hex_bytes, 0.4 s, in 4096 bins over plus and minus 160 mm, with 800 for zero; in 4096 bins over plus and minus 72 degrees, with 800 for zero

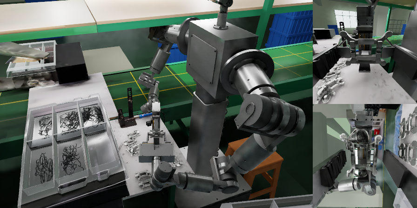R -2 815 920, 0 0 -100, 0 100 0, 58. L 0 813 905, -1 0 100, 100 -1 1, 79. Camera 985, 0 56 83, 100 0 0

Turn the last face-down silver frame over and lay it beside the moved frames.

80D77C75880080080066387B80375480080080049E
